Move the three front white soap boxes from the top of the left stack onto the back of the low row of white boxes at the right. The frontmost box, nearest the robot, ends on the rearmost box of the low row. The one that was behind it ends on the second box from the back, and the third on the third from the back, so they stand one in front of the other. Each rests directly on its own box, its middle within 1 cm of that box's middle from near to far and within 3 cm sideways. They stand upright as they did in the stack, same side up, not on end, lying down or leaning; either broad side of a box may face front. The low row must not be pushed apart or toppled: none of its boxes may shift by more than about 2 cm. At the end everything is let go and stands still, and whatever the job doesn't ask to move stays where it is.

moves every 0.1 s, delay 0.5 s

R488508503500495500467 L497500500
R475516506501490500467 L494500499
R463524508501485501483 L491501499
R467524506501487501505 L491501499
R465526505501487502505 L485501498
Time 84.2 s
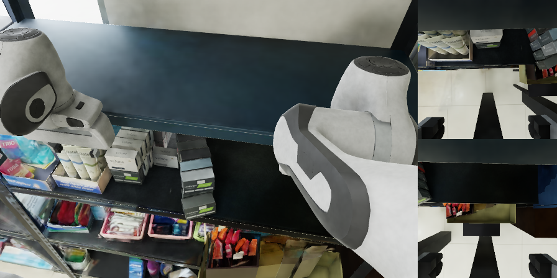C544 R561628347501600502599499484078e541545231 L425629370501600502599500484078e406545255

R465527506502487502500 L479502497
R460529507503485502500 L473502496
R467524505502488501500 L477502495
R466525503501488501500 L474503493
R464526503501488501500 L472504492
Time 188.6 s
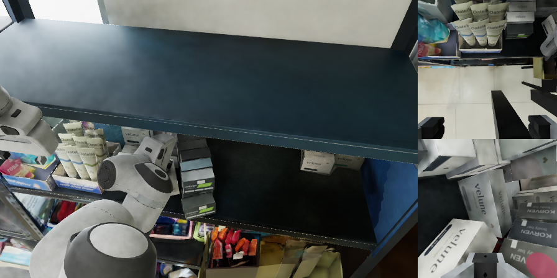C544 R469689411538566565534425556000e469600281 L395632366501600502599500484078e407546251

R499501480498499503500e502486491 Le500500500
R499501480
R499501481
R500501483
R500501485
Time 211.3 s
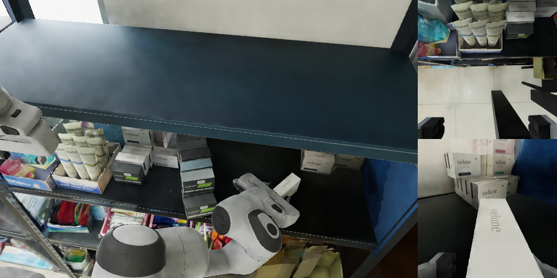C544 R557700394565545561568500427053e470624293 L395632366501600502599500484078e407546251

hold
R501500497500500501494
R503500495500500501494
R503500495500500501489
R501501496500500501489
R499501498500499501489
R498501499500499502489
R498501499500499502494
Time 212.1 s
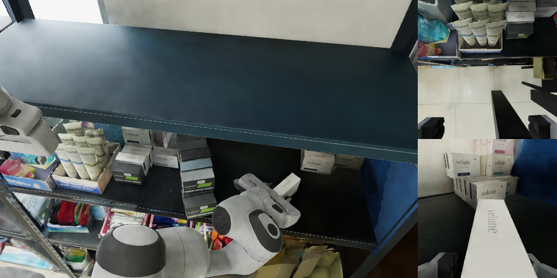C544 R557700394566545560568499426047e470624293 L395632366501600502599500484078e407546251

R498501499500499502489
R498501499500500502494
R499501499500500501494
R499486500500500501494
R500471500500500501504
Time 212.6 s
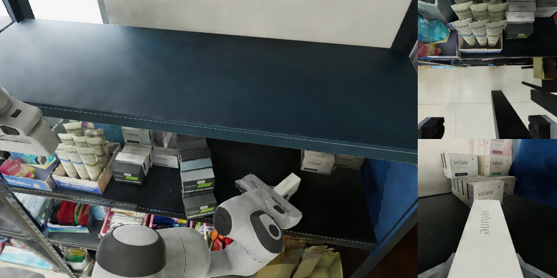C544 R558699393566545560567499426028e470624293 L395632366501600502599500484078e407546251

R508462507499502502500
R516458514497505503500
R522459520496506504500
R527463523494508505500
R530471526495506504500
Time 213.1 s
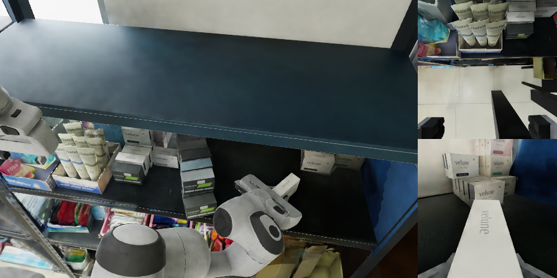C544 R558699393565545561568500427028e470622293 L395632366501600502599500484078e407546251

R528479527495505504500
R524487527496503503500
R516493521497502501500
R513495519497501501500
R510495517
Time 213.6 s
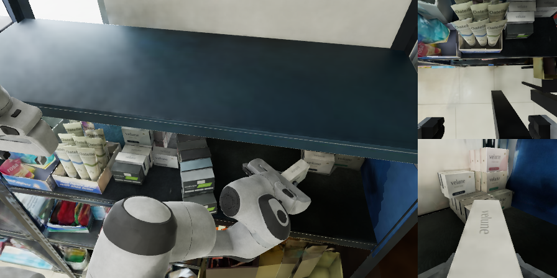C544 R564685397567547557564501424028e473610299 L395632366501600502599500484078e407546251

R510495517
R510494516
R509494515
R509494514
R508494514
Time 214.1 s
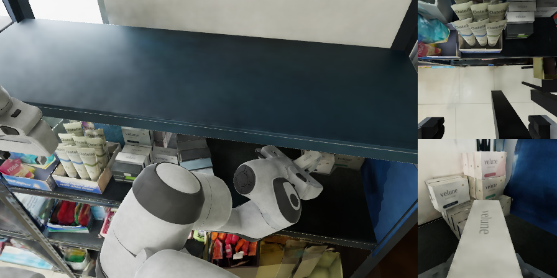C544 R572681404567550554562502421028e480602309 L395632366501600502599500484078e407546251

R508494514
R507494513
R505495511
R503496509
R502497508
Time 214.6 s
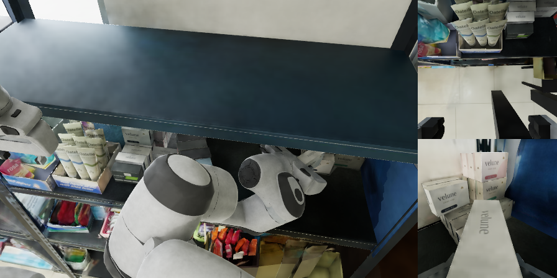C544 R575680407567551553561502421028e483601312 L395632366501600502599500484078e407546251

R501497507
R502497506
R502498504
hold
hold
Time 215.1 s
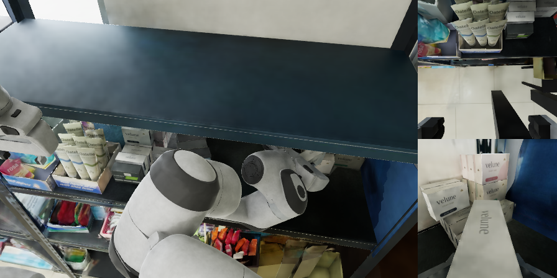C544 R577679409567551553561502421028e485600314 L395632366501600502599500484078e407546251

hold
hold
hold
hold
hold
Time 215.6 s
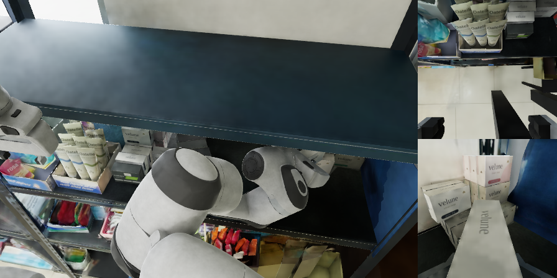C544 R577678411567551553562500421028e485600315 L395632366501600502599500484078e407546251

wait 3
R508500511499500501500
R517499523499500502500
R520498526
R527502533502494498500
R529507536505489494500
R522509529505489494500
R524512531507486491500
R525512534509484488500
R519511528508486489500
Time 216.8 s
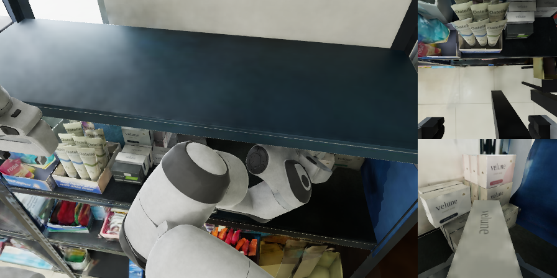C544 R581678415567552552562500421028e489600319 L395632366501600502599500484078e407546251

R516516524505489492500
R510519520502491495500
R503516515501493497500
R500511510501495498500
R499508506502496498528
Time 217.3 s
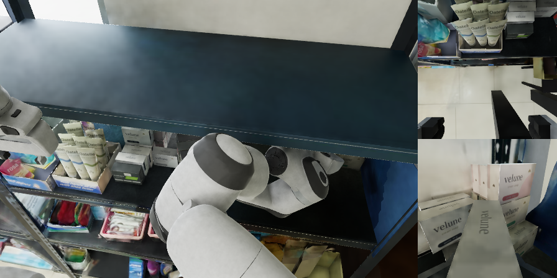C544 R590677426563544565571502430028e499606329 L395632366501600502599500484078e407546251

R499506503502497498528
R500506502501497498519
R501507501501498498500
R501507501
R501505501
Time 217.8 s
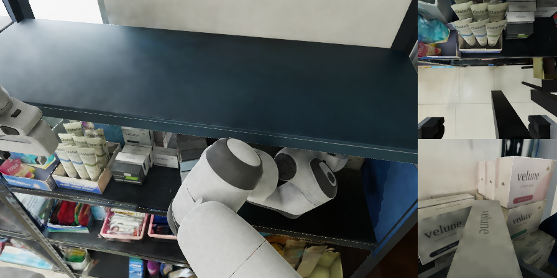C544 R594681431560540569575500434032e504613334 L395632366501600502599500484078e407546251

R501503501
hold
R493501492500501502500
R488502486498501503500
R483504480497501504500
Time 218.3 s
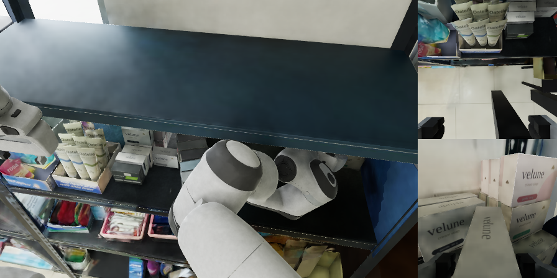C544 R593682432559539571577499436054e504615334 L395632366501600502599500484078e407546251

R484503480497502504500
R484501479496502504500
R484499480495502505500
R485499480495502505500
R486499481495502505500e491473491
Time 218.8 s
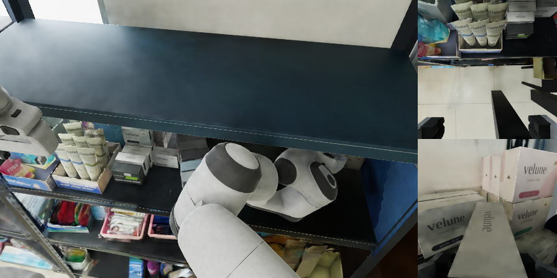C544 R593683432558538572578500437054e504617334 L395632366501600502599500484078e407546251

R486500481494501505500
R487500481494501505500
R487500481494501505500
R488500483494501504500
R489500485495501504500
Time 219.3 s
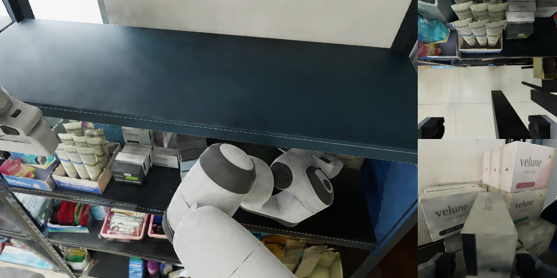C544 R589685427558541571577500436054e501615332 L395632366501600502599500484078e407546251

R490500487496501504500
R491500489496501503500
R492500489496501503500
R492500490496501503500
R493499491497501503500
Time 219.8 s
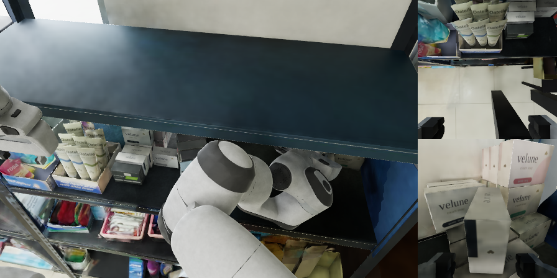C544 R588686425557544569577500436054e500612331 L395632366501600502599500484078e407546251

R495498494498501502500
R497498497
hold
hold
R501501502
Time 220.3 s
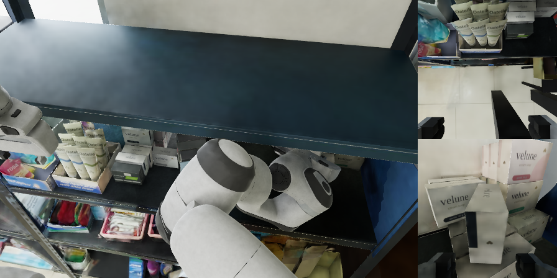C544 R586686423556546569577500437054e499610330 L395632366501600502599500484078e407546251

R502501502
R501501502
R501501502
R501501502
R501500502
